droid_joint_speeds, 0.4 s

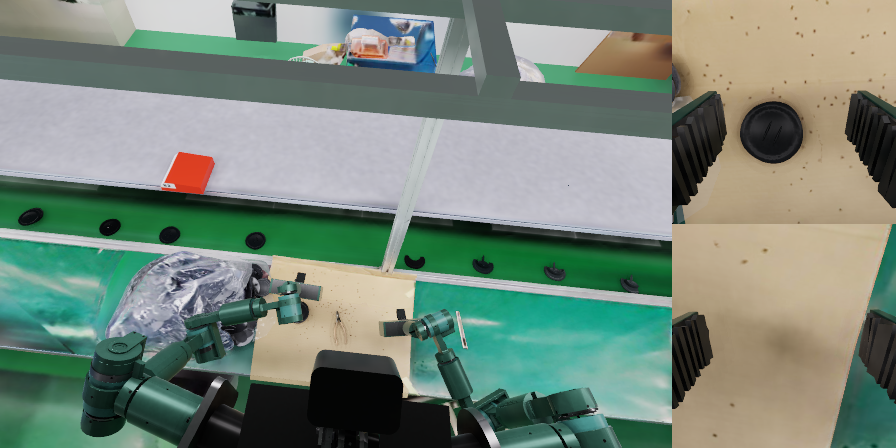R joints -87 94 74 -108 -10 91 19, 377 -169 82, 37 7 -93, 18 -98 0, 74. L joints 46 87 -32 -91 -17 102 -70, 431 163 162, 40 -2 -92, -5 -100 0, 63. Camera -87 26 1349, 56 4 -83, 11 -99 3

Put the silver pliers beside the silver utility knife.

[0.27, 0.45, -0.46, 0.72, -0.42, -0.19, 0.47, 0.08, -0.10, -0.55, -0.38, -0.22, -0.42, -0.13, 0.74, 0.21]
